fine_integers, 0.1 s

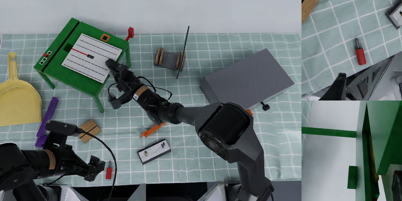R 396 106 171, 73 68 -1, -5 7 100, 4. L 91 154 202, 16 -38 -91, -30 -90 32, 99. Camera 0 2 847, 37 -3 -93, -1 -100 3
39550,10583,17108,6726,17559,16736,389,9080,15361,20190,27377,-3829,3054,9896

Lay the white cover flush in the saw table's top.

39361,10303,16352,7163,17636,16818,0,9081,15358,20196,27375,-3829,3055,9907
